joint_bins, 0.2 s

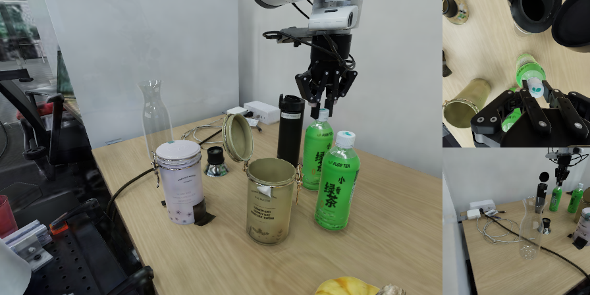R joints 12 33 -30 -95 18 123 93, 656 -156 203, -1 0 -100, 88 -47 -1, 30. Camera 126 -414 394, 58 68 -44, 74 -67 -5

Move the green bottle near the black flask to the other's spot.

130 120 125 130 124 119 130 0
